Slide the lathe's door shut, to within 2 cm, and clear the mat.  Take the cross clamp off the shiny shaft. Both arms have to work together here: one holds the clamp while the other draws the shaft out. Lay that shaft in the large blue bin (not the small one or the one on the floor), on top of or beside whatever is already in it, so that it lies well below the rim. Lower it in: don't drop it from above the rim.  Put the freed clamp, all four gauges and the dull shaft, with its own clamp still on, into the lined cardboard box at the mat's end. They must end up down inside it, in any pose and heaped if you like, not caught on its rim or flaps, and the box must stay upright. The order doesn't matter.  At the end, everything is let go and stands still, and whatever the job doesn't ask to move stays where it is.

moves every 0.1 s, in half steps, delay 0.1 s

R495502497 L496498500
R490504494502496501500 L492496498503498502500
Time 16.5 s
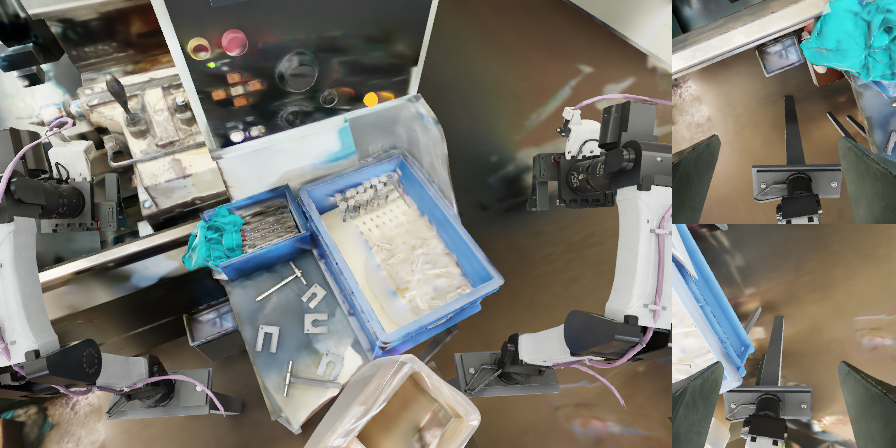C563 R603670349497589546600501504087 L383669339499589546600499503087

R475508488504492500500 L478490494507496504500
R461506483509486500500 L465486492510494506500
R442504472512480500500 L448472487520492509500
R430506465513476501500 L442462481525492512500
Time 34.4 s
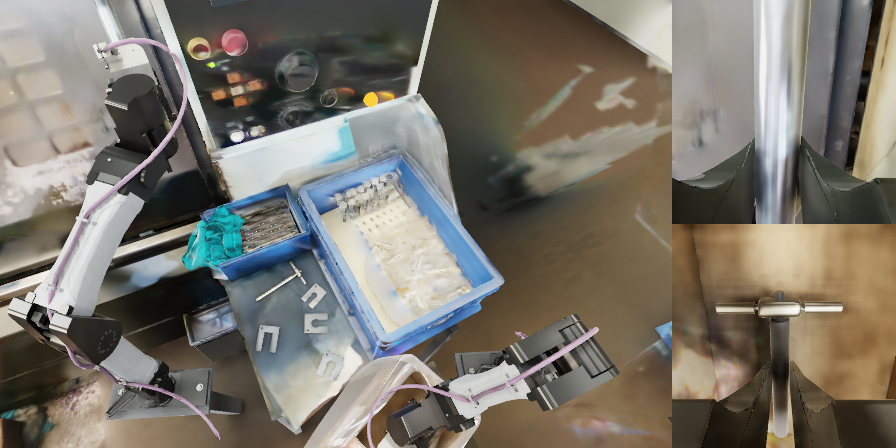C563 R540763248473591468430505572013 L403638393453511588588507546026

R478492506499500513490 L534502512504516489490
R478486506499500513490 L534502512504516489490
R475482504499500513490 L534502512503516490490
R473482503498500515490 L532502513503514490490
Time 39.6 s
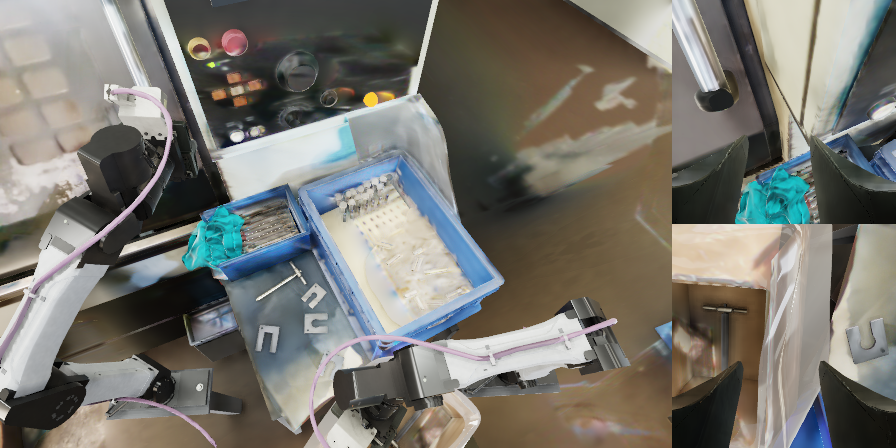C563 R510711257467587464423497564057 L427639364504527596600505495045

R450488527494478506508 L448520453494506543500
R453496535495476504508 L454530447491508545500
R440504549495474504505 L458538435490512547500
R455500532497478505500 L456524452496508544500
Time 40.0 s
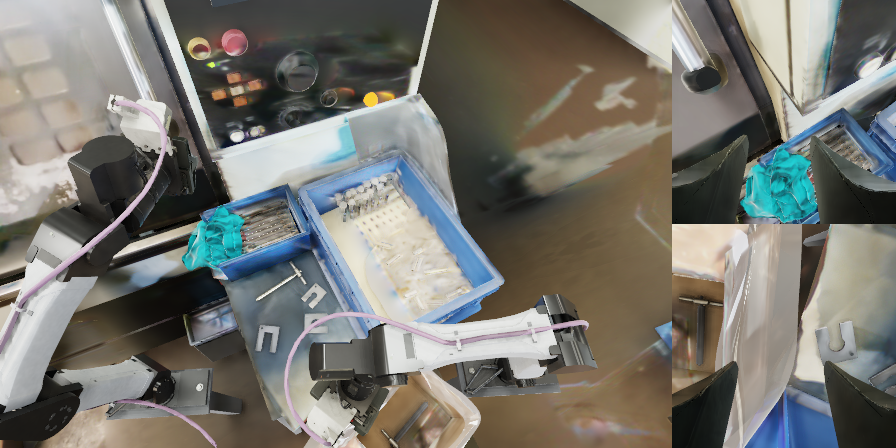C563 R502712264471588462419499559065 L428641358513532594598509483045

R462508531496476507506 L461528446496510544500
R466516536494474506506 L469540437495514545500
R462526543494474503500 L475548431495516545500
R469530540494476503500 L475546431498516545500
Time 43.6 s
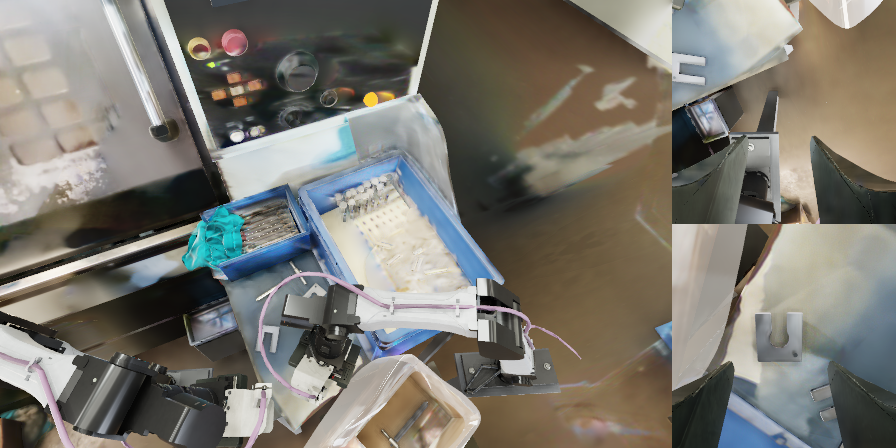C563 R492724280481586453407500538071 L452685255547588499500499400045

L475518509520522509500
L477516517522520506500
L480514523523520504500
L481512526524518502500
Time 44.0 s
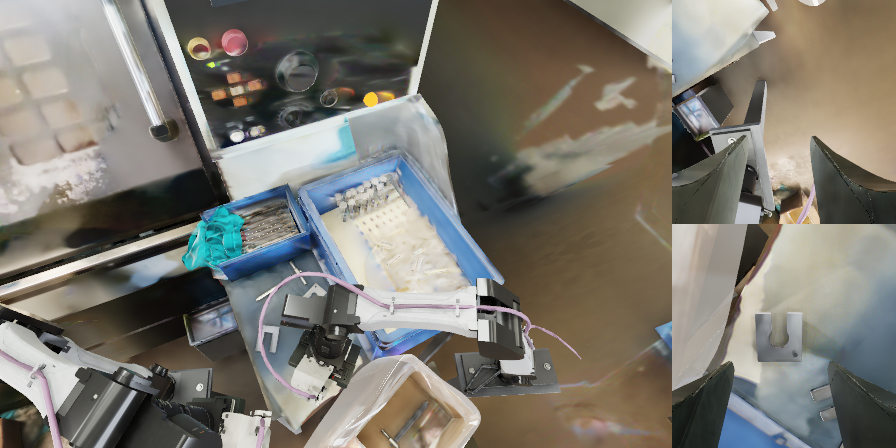C563 R492724280481586453407500538071 L449686247542590491492494401045

L485512531524516502500
L486512533525516500500
L488510537526516499500
L488510537524516498500
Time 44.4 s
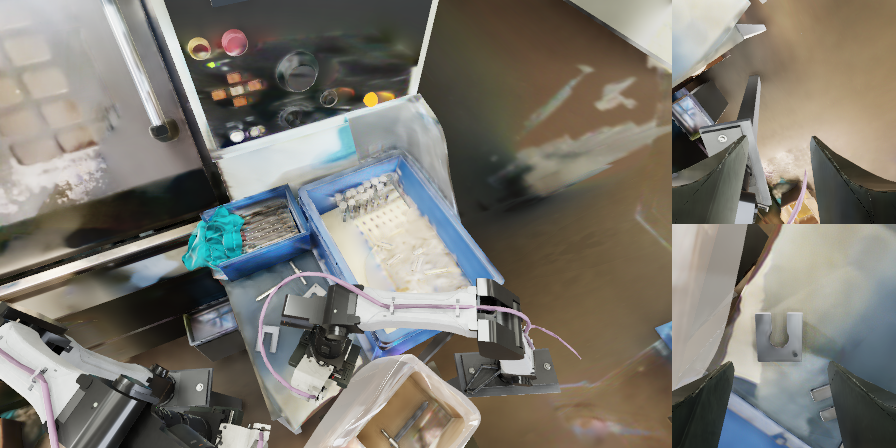C563 R492724280481586453407500538071 L447687244539591487487491401045

L490510538524516498500
L492510539526514499500
L493510544527512497500
L496508548528512495500
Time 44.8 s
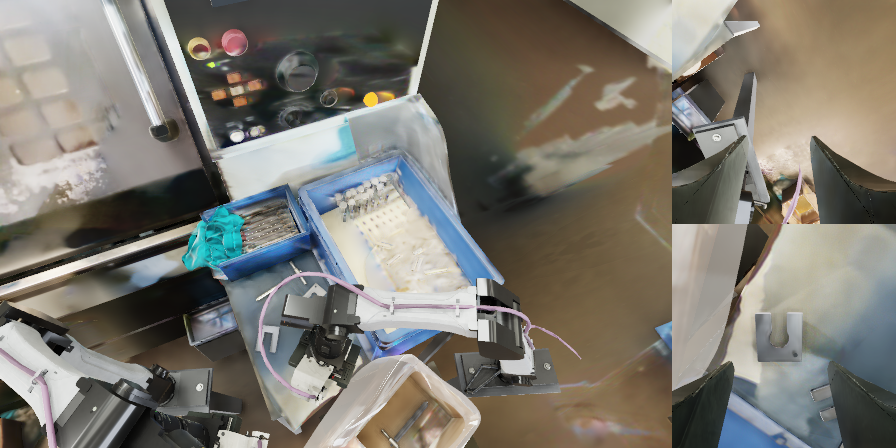C563 R492724280481586453407500538071 L446688242537592484485489402045

L497506551527510492500
L497506551527510492500
L498506552527510492500
L498506554527510492500
L499506550527510492500
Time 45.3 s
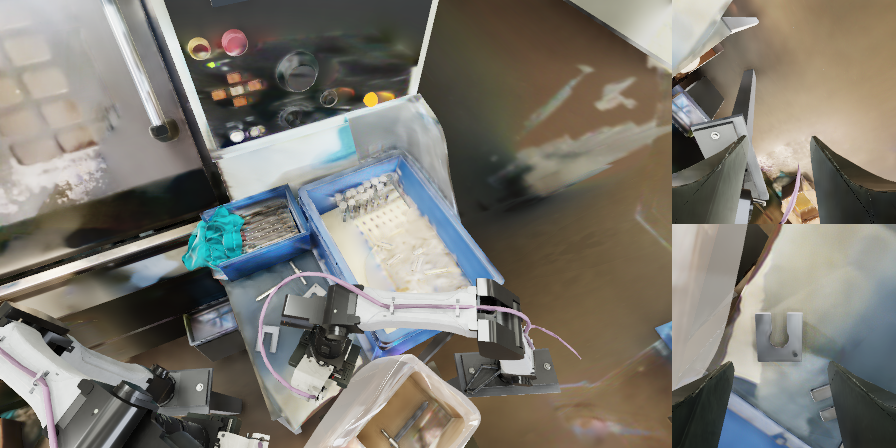C563 R492724280481586453407500538071 L445688242536592485485490402045

L501504544524510493500
L504504534520510493500
L506504526515508494500
L505504516511506497500
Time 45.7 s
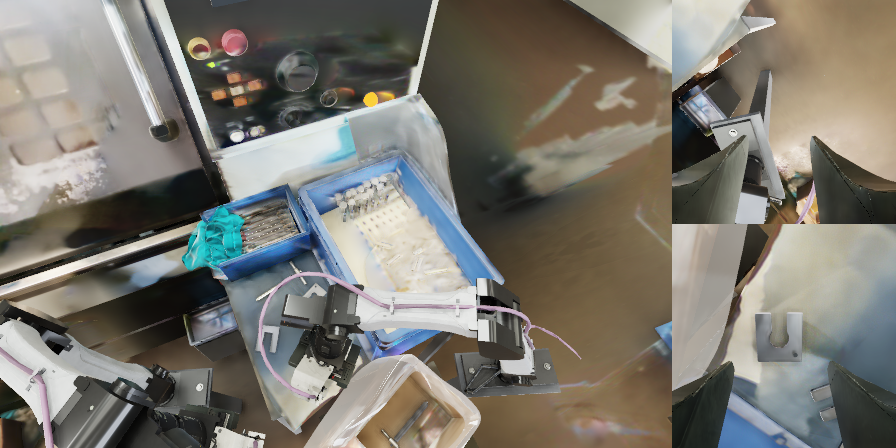C563 R492724280481586453407500538071 L445688246538592490482497402045

L502500508505504498500
hold
hold
hold
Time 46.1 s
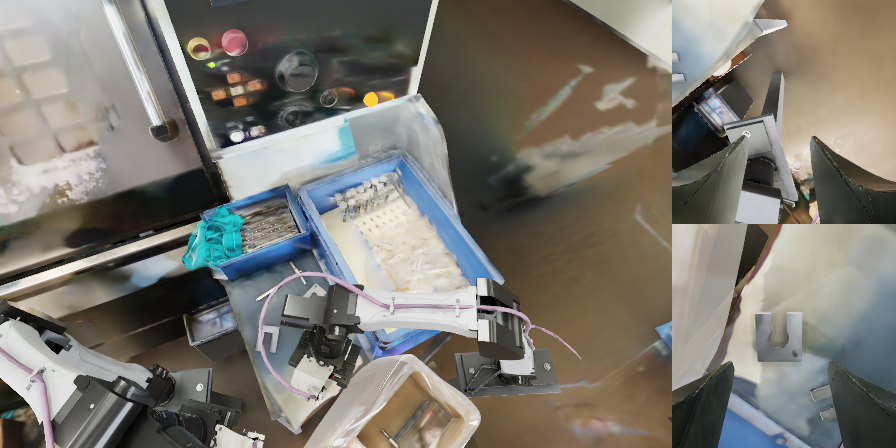C563 R492724280481586453407500538071 L445688248539592493479502402045

hold
R500508500
R503516499
R511540501
R515562502501498498500
R522554501501498494500
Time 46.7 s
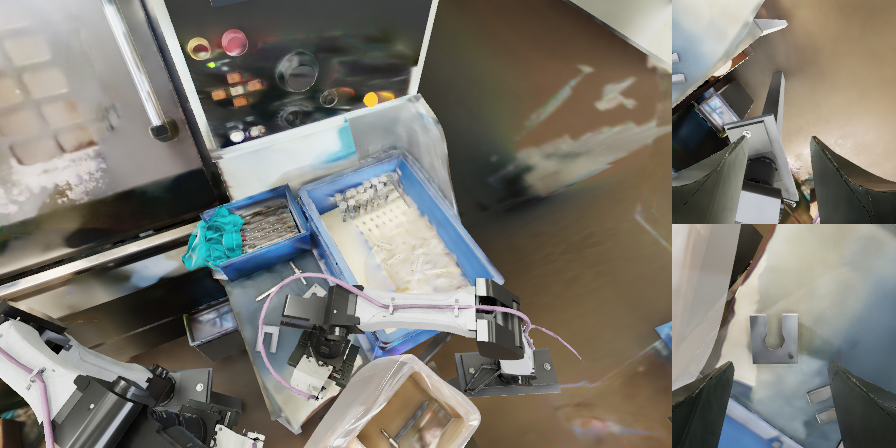C563 R491726281479586454408498538071 L445688248539592493479502402045

R521552500501496494500
R514550499
R516556500
R519550499498498495500
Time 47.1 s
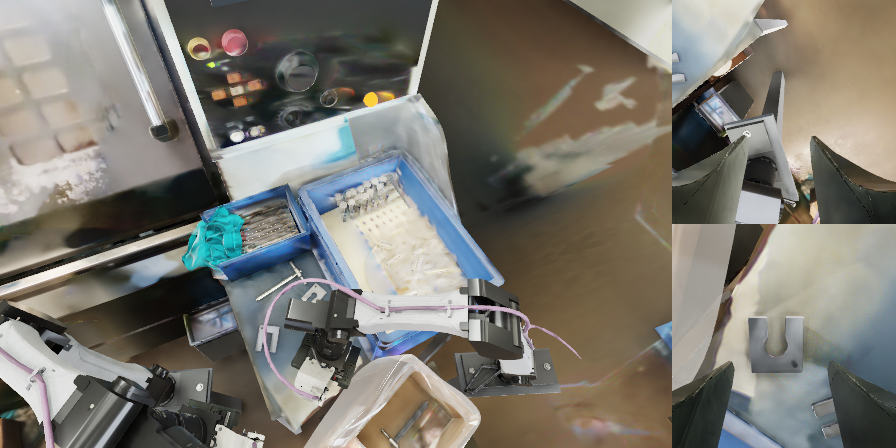C563 R492733281480587454407498537071 L445688248539592493479502402045

R517544498
R514538499
R514536496
R514536496
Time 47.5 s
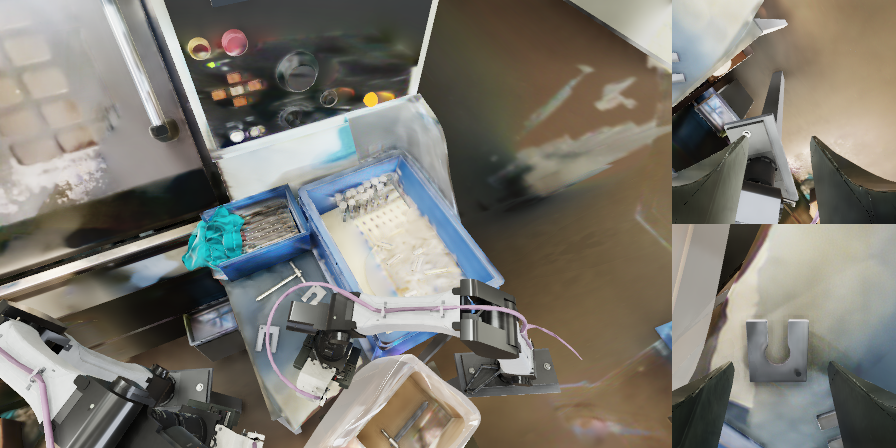C563 R493737281480587454407499537071 L445688248539592493479501402045

R514534496
R516532495
R516532495
R515526497
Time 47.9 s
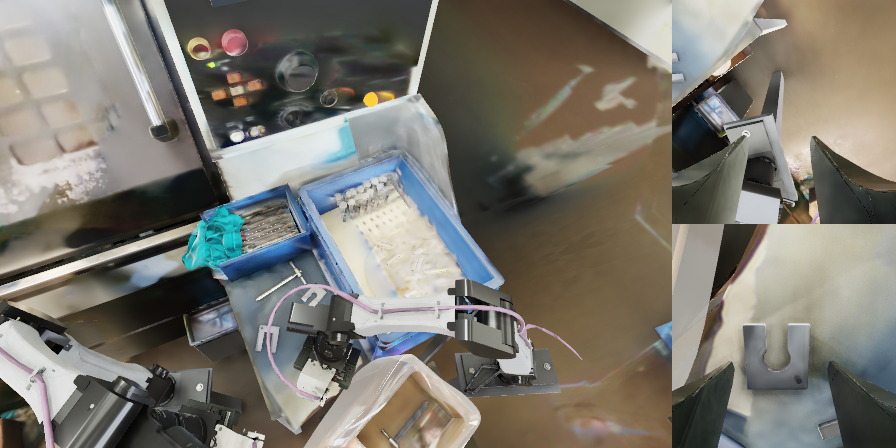C563 R493740281480587454407499537071 L445688248539592493479501402045

R514522496
R514518496
R514518496
R514516496
R514516496
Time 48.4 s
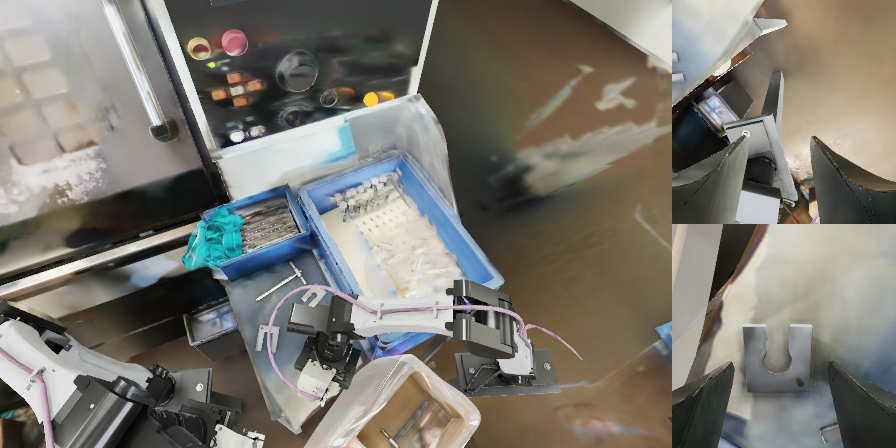C563 R493741281481587454407499537071 L445688248539592493479501402045

R511512497
R506510497
R508510498499500497460
R509510496499500497460
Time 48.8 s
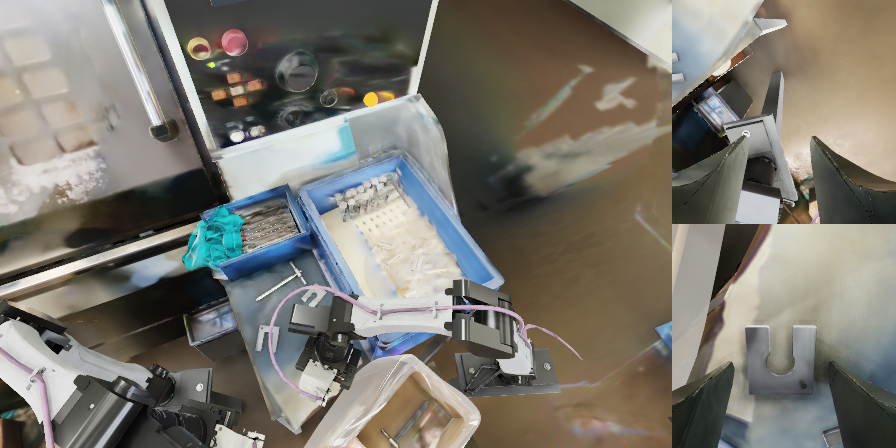C563 R493742281481586454407499537063 L445688248539592493479501402045

R511508497500500496460
R510508499500500496460
R510508499500500496460
R510508499500500496460
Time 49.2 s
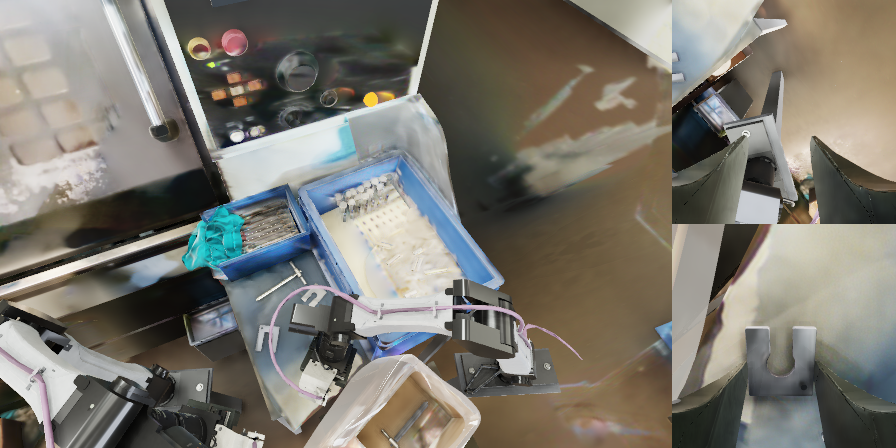C563 R493742281480586453407499537049 L445688248539592493479501402045

R510508499
R510508499
R510508499
R510508499
R510508499
R510508499
R510508499
R510508499
R510508499
R510508499
R510508499
R510508499
R510508499
R505506498
R503504499
R493494501
R480486503
R472466505 L502502505
R465448506 L503504511501498498500
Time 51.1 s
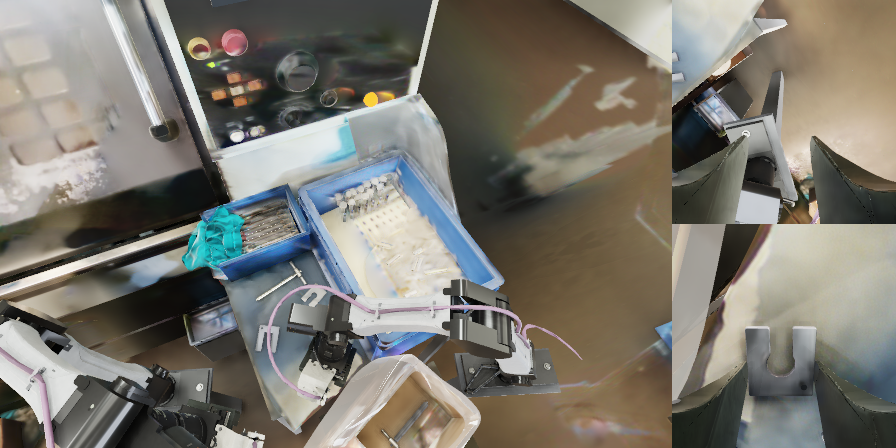C563 R493742281483587453407502536049 L445688248539592493480501402045

R472422496502504505490 L504512525501494498500
R476398489502508513490 L506518538502490497500
R478412490501508514490 L501520531502494497500
R487394479501512519490 L497524537504494497500
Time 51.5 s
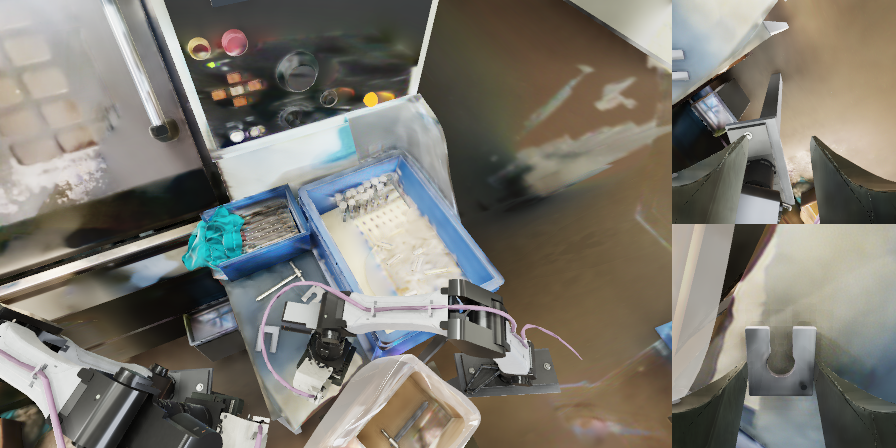C563 R494738281488587453408507538050 L447689251540591495486501401045

R493380467502516522490 L501530547503492495500
R504378461501516519490 L500532553504490497500
R521386454500520516490 L499534559504490497500
R531400453499522511490 L503538564505490496500
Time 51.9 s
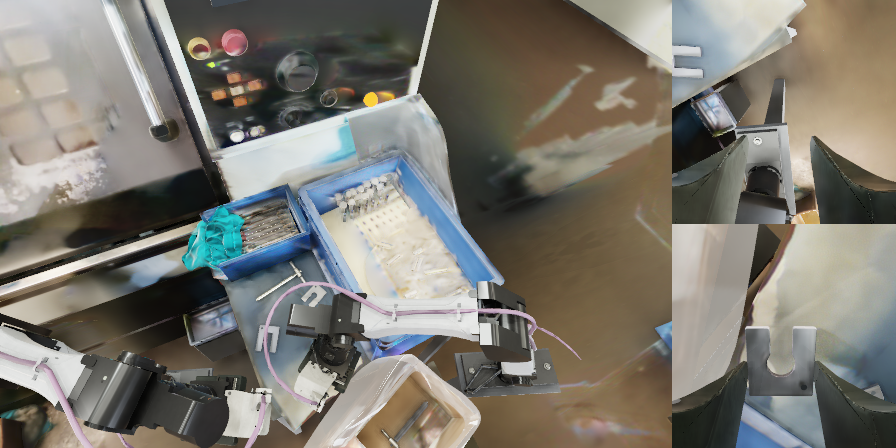C563 R495727277481587454410503543050 L448692259543590499496501400045

R539402451499524511490 L503542568505490496500
R520418465499518511490 L497532546
R527430465500518512490 L499534547504496497500
R539442460501518510490 L503538557502492497500
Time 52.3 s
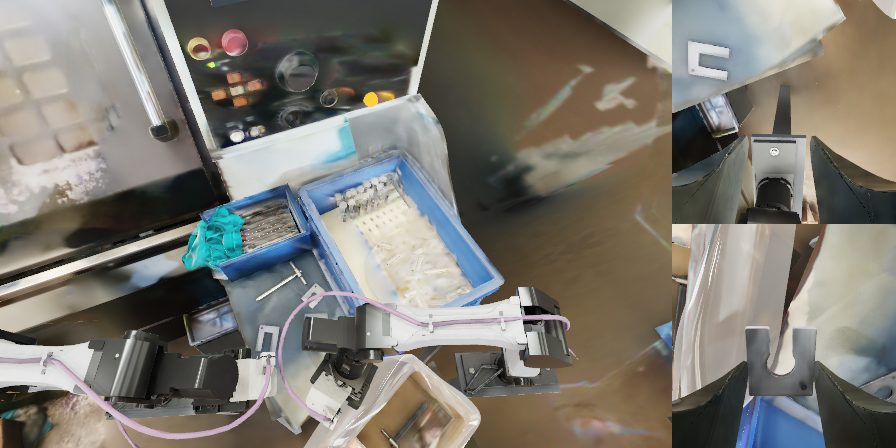C563 R502718270476586456413502550050 L450696269545589505506502400045

R555442451502518508490 L503544573504488497500
R536440460500516512490 L498538552
R537448463502516513490 L498538549503496499495
R547464462503516511490 L503540557502494497495
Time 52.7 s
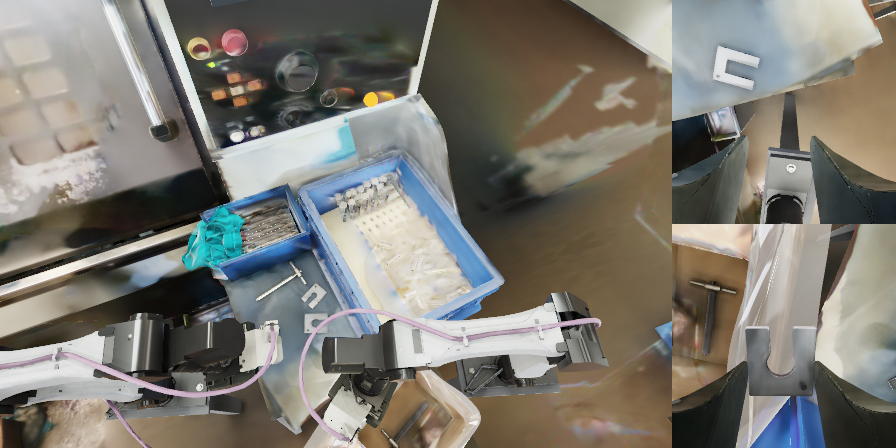C563 R510715264474587458416501555050 L452701280547587510517503401045

R560470454505516507490 L502546570502490497500
R542464466502514508490 L499540547502496501500
R538466469501516510490 L500544546501496503500
R545474465501516510490 L505548553500494500500
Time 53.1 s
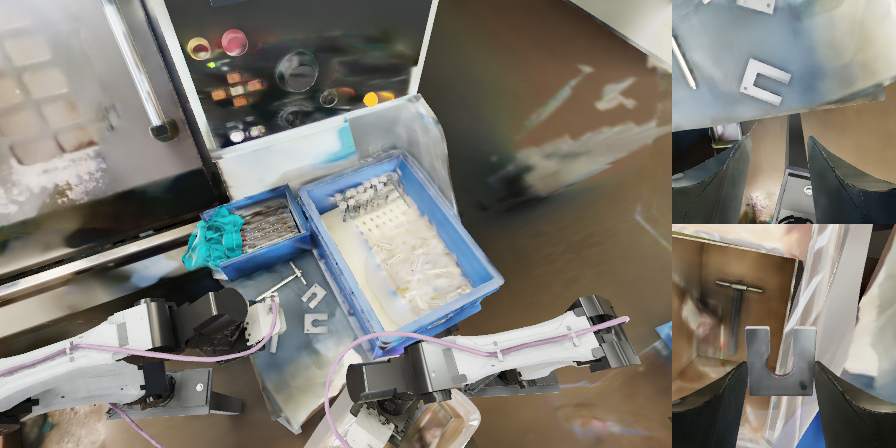C563 R520715257473588462418500558050 L453705291550585516526503404041

R558478457502516508490 L503552568501488498500
R539472467501516510490 L498546545499494502500
R528492483501520510490 L498546545499494502500
R523514492503522511490 L503548552498492499500
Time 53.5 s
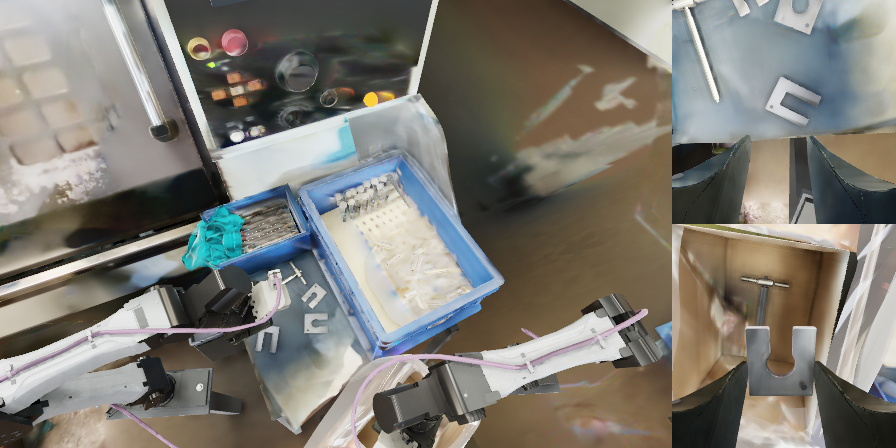C563 R530716251472589465421499561050 L455709302551583522535503406041

R533532493504524509490 L502554565498486499500
R522516494502520508490 L497548542497492501500
R509518505502518508490 L497546542497490501495
R497526510501518510490 L501546551499488497495
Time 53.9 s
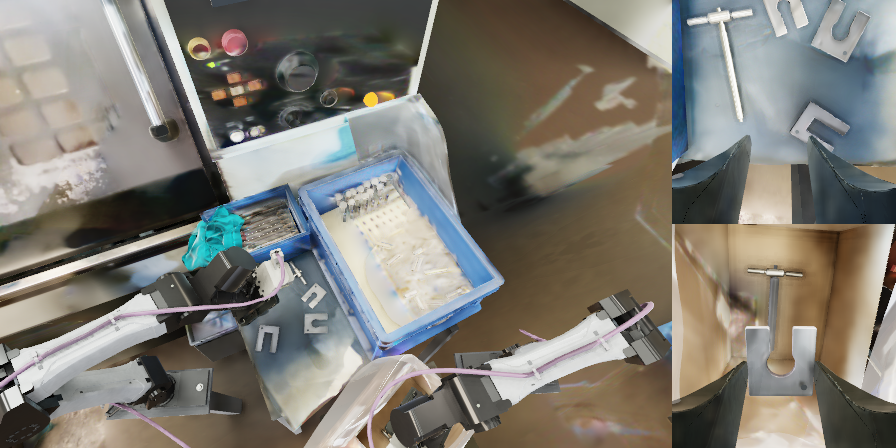C563 R536725251471591470425497567050 L457714313551581527544502410040

R501542514502516508490 L503554564499484497500
R504550514503514504490 L499558559497484498500
R502552513504512500490 L498556554495484497500
R500536509504510500490 L496544532494488499500
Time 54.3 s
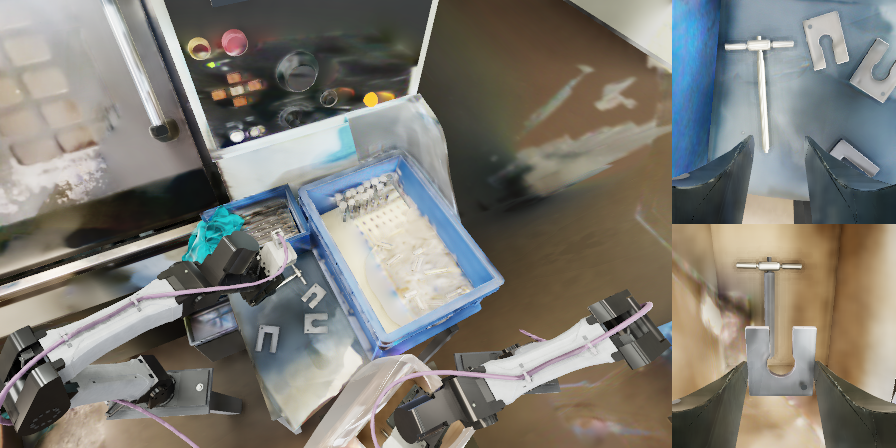C563 R538736253469591474429496571050 L459719326552578535553503415037

R501540507504508497490 L494538515493492501500
R499546506504508497490 L498532508496494500500
R498538503504506497490 L497526505
R503536504505504496490 L493524496
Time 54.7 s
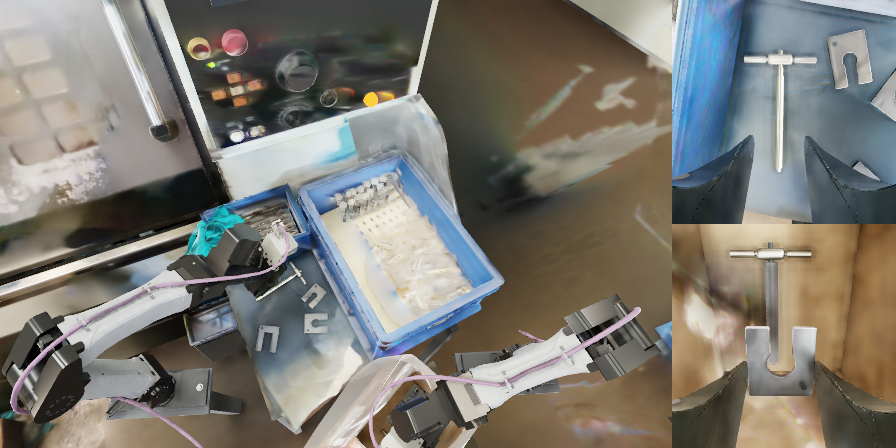C563 R541747254474594477430498572050 L460722332551578537558501418037

R493530501503504499490 L491522491
R493530501504504497490 L493520492
R491520500 L493520492
R488514498501504503490 L493520492
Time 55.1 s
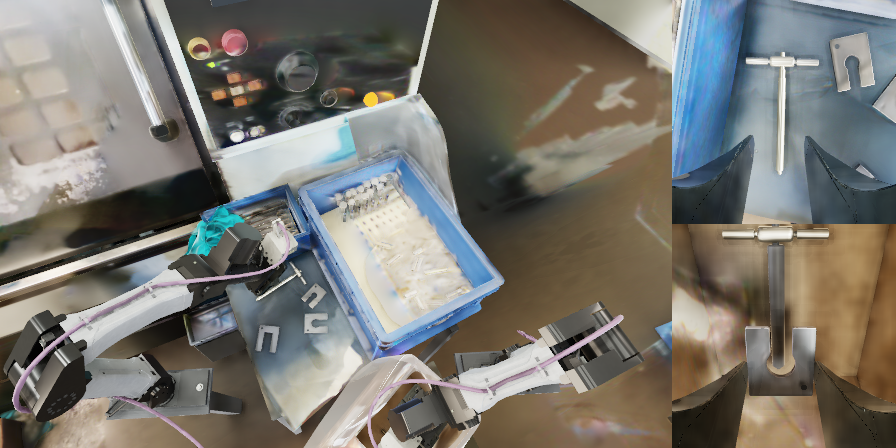C563 R544755256480596480431501572050 L460722332551578538558501419037

R484510496500504504490 L493518492
R486508497501504503490 L497512494
R485506498 L499506497
R483504497502504505490
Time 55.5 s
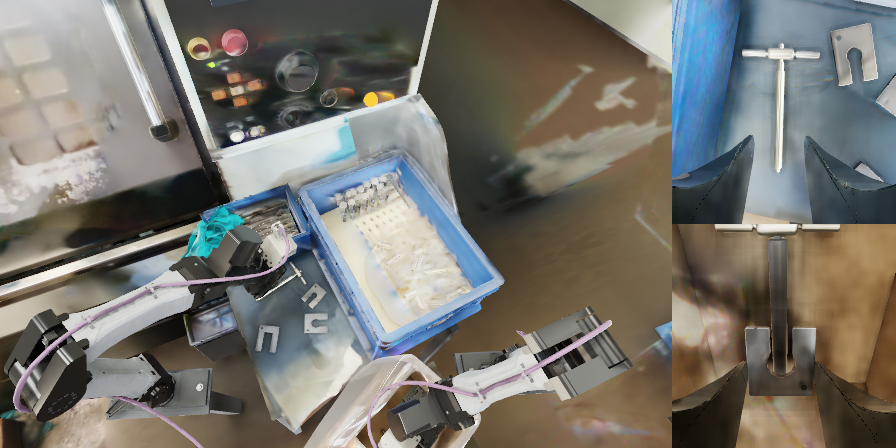C563 R545759256483597481431502572050 L459725331550579537559501419037

R482498495502504505490
R481500496
R481500494500504504490
R482498495
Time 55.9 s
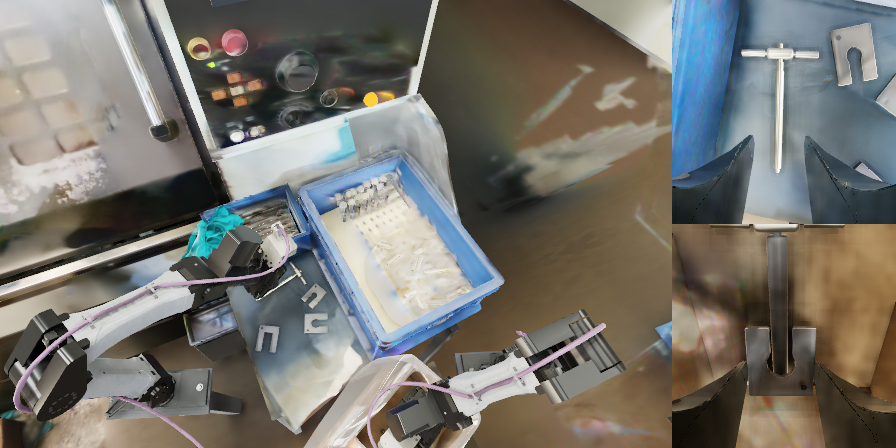C563 R546761257484597482431502572050 L459725331550579536558500419037

R481494494499504506490
R476488494500504509490
R476488494500504509490
R478488494501504507490
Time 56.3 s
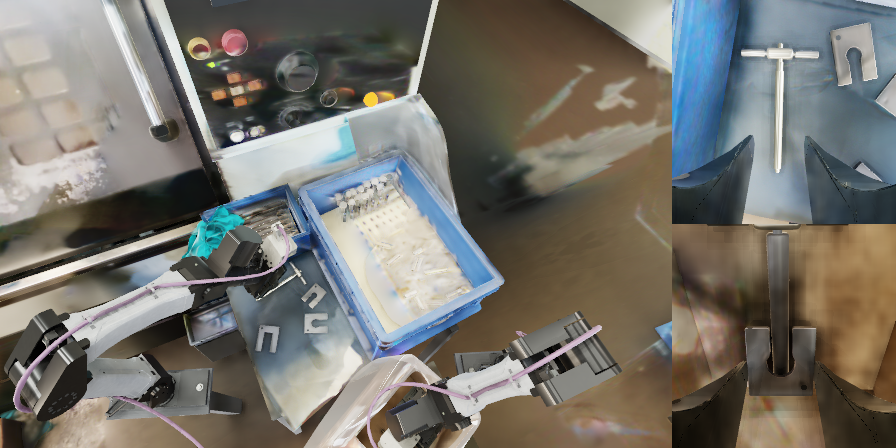C563 R546762257485597482431502572050 L459725331550579536558500419037

R479488493499502506490
R479488493498502508490
R479488493498502508516
R480488491499500506516
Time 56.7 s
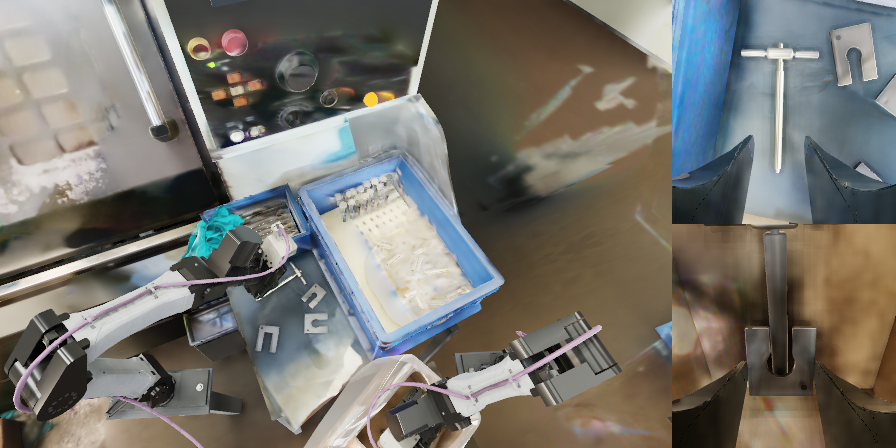C563 R546762257484597483432502573050 L459725331550579536558500419037

R482488492499500506514
R487490495
R497496498
R499496497
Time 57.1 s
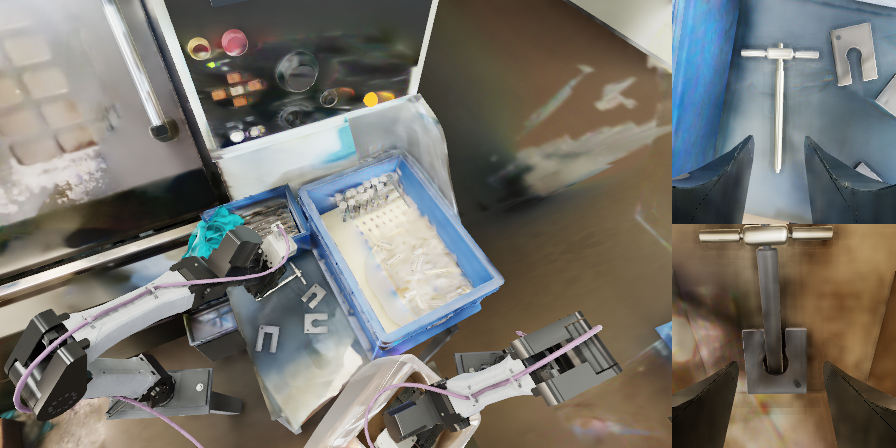C563 R544761256482597482432501574064 L459725331550579536558500419037

hold
hold
hold
hold
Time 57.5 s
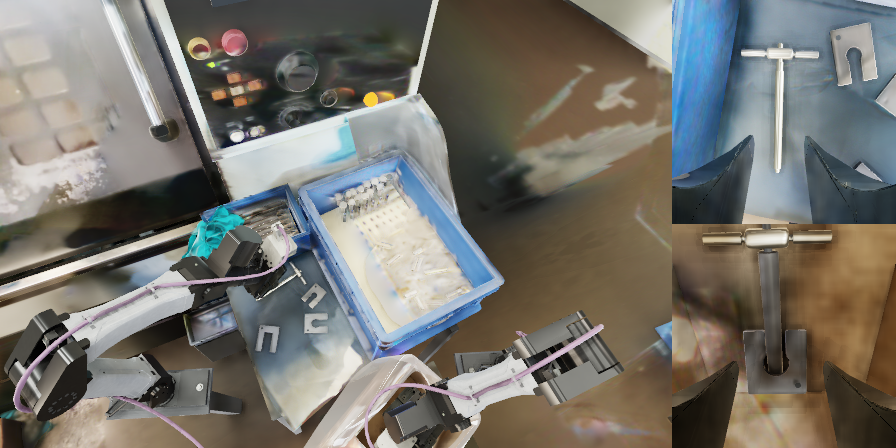C563 R543761256481597482432500573064 L459725331550579536558500419037

hold
R500496500 L500506500
R500490500 L502514501
R497474498498500503500 L504536505499502502500
R490460497497500505500 L506554506499504502500
R482442492494500510500 L503568502496506503500
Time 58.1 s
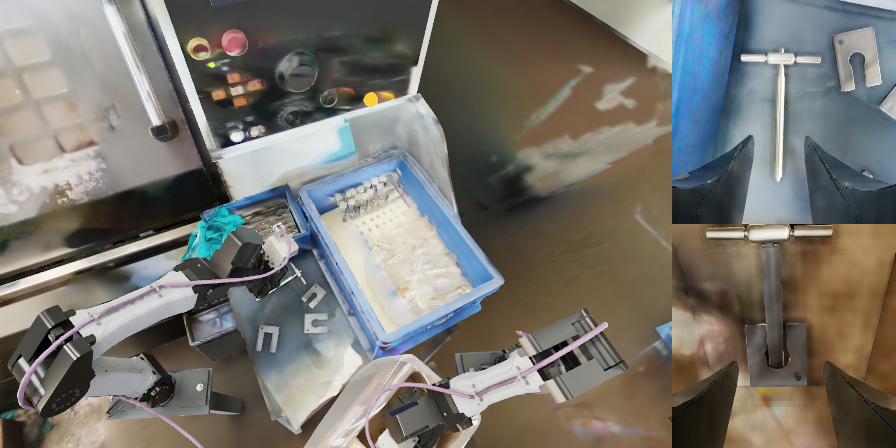C563 R544758256481597482432500573064 L460728332551578537558501419037

R476430489494500515500 L500572500496506503500
R474422490492500518500 L498558499
R472418489492500518500 L497544496
R475432491494500515500 L499528497
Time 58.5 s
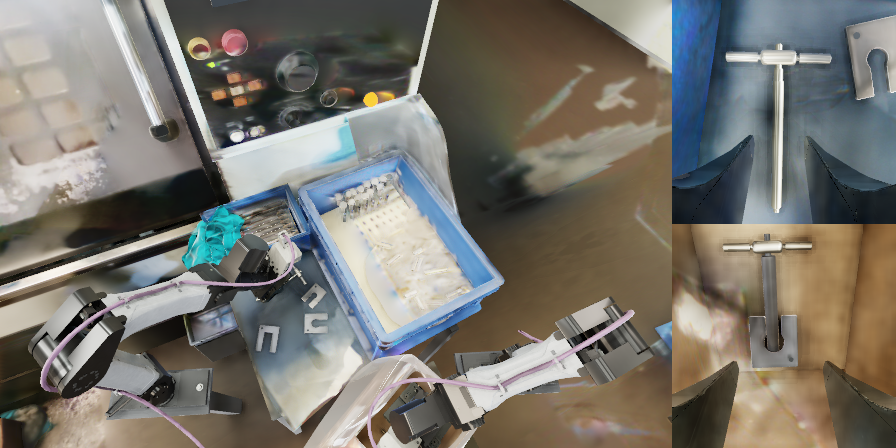C563 R541746255474594479432497573064 L460739332551579535558499418037

R478432494496500516500 L500518500
R483428497498500515500 L498514499
R483430497500498516500 L498510499
R479424500504498518500 L497510498
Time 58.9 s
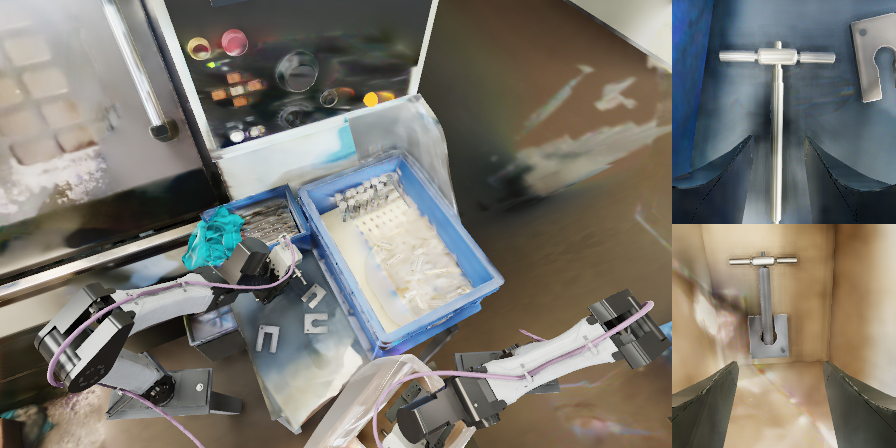C563 R538734254466591476432493573064 L461742332552578535557499418037

R484424505506498517500 L495510497
R484416507508498518500 L495510497
R479412513511496522495 L496510495
R478414520512496523495 L495510497
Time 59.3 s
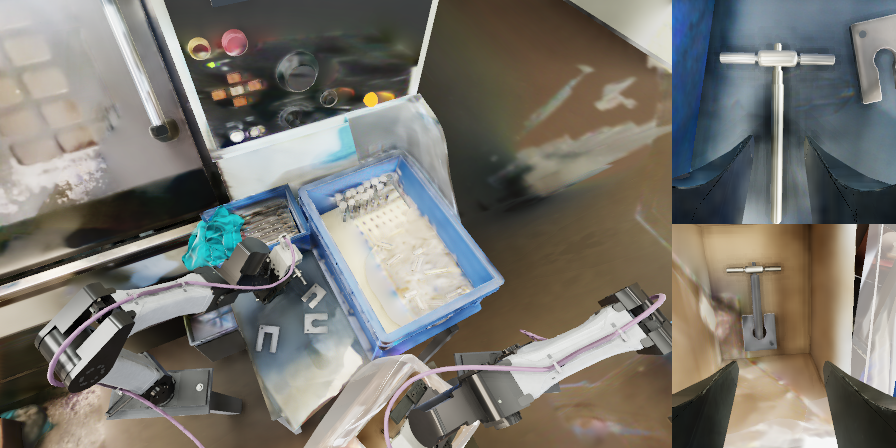C563 R537721254458588478433486573063 L461742333552578535557499418037

R477416524516494525500 L495510497
R483444518513496518500 L496510495
R475446528514494519500 L496510495
R472446537514494519500 L495508497
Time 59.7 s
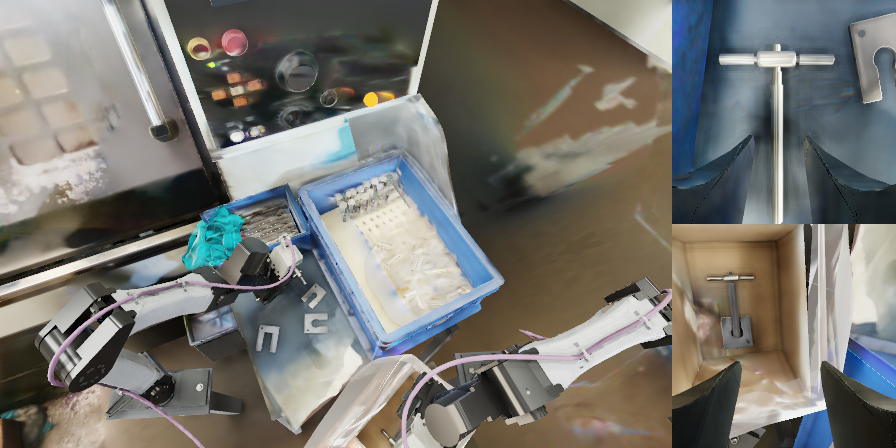C563 R534708256448583481434475571060 L461742333552578535556500417037

R465432547516492525500 L496508495
R470448538513494521500 L496508495
R468454541513492521494 L495508497
R463458550513492521494 L495508497
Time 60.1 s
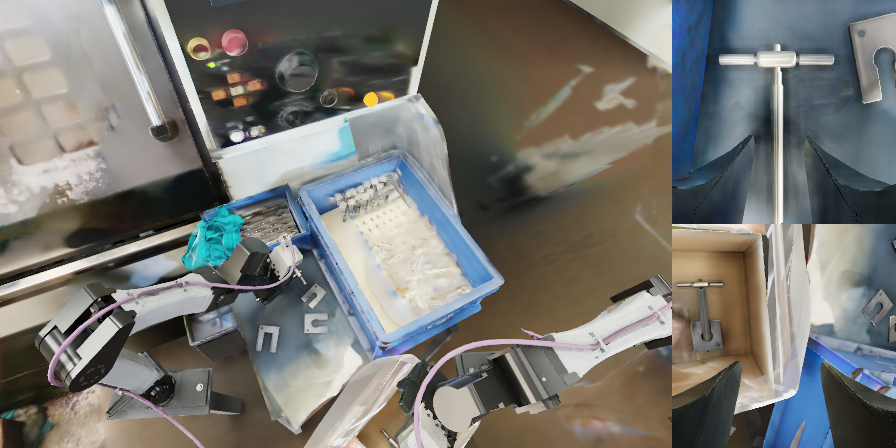C563 R530699261439577483436464568059 L461742333552578535556500417037

R452446558514492528500 L496508495
R462454539511490522500 L496508495
R464456535512486520500 L495508497498498503463
R457454540511486522500 L495508497498498503463
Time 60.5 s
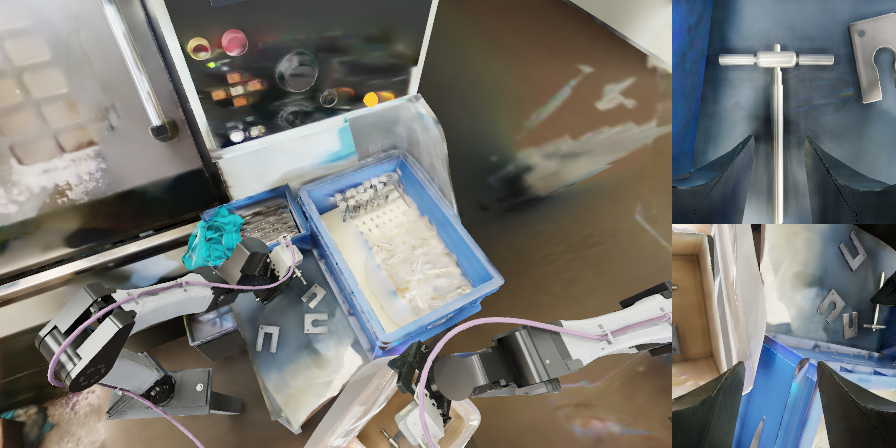C563 R524692270429570488442452566054 L461742333552578535556500417027

R449446550512486527500 L493508496498498503484
R464458532509486521500 L493502496498498503492
R465460531510486519494 L493502496498498503492
R459456537511486522494 L493502496498498503492
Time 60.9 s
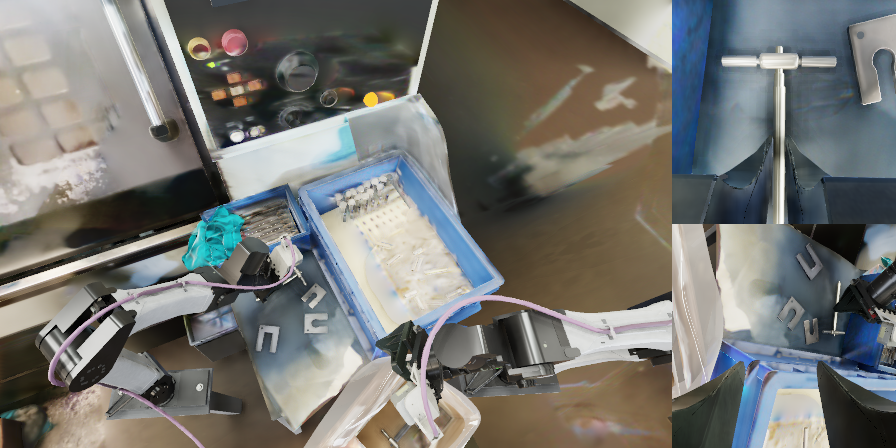C563 R518685278422561489447442562053 L461742333553577535556500417008

R449446550513488526500 L493502496
R461466533511488518500 L493502496
R459470532512486516500 L493502496
R455472535512488516500 L493502496
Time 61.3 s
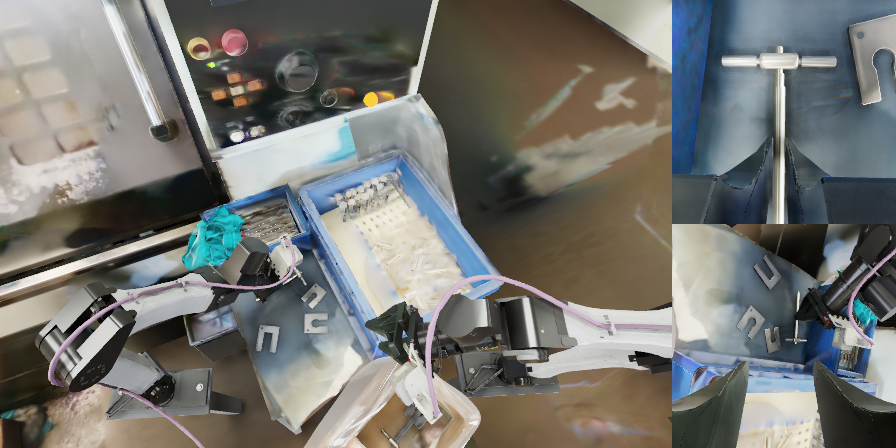C563 R512677285414551491454433558049 L461742333553577535556500417008

R452466542513490518500 L495502497
R462474531510490515500 L497500498
R467482525510490510500
R469484522509492509500
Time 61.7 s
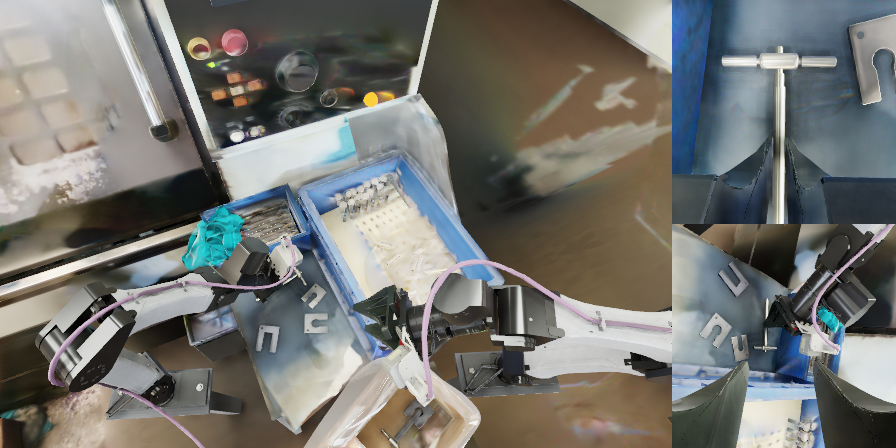C563 R507672291410542491460425553049 L461742333553577535556500417008

R469486522507492508500
R473488519505494507500
R478490515506494506500
R479492513504494505500
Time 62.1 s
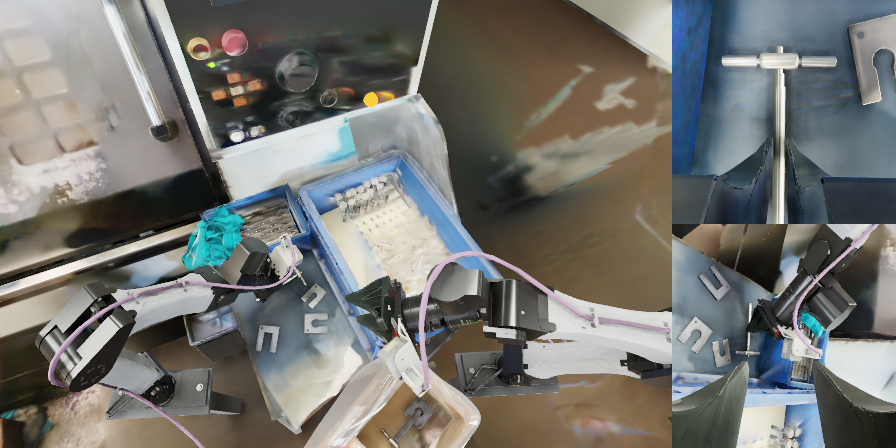C563 R504670295408538491463422550049 L461742333553577535556500417008

R481494514504496505495
R480494516504496505495
R480496516504496505500
R483498514
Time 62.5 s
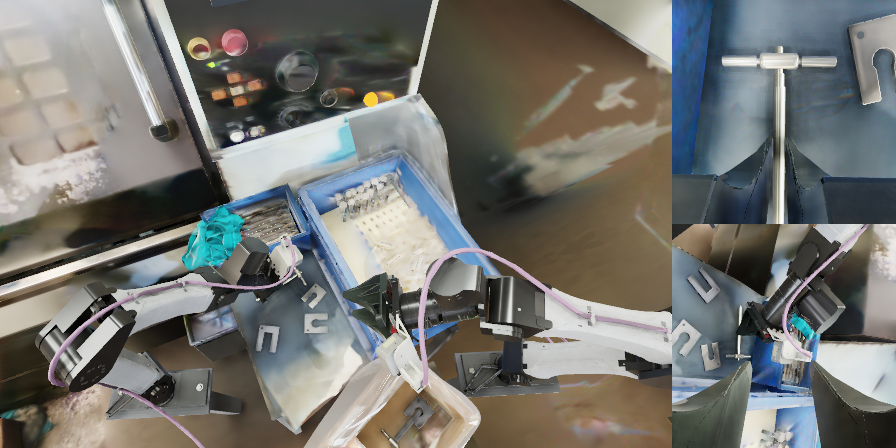C563 R502668296407536491465420548044 L461742333553577535556500417008

R486500508
R487502507
R487502507
R489502508
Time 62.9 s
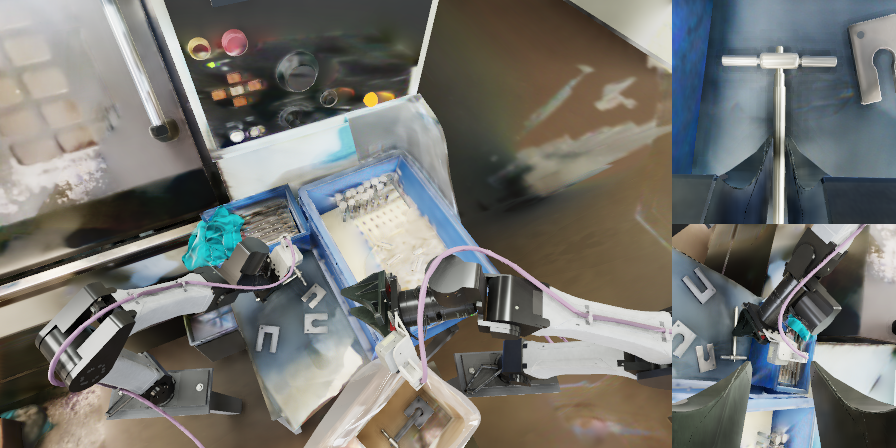C563 R501668297407535491465419548044 L461742333553578535556500417008

R489502508
R493502505
R495502502
hold
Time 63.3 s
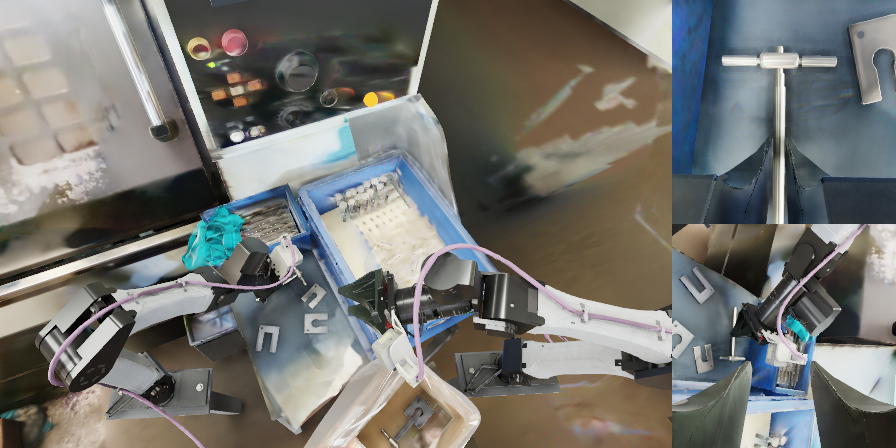C563 R500668298407535490465419547044 L461742333553578535556500417008

hold
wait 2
L498496499
L498492499
L498480499
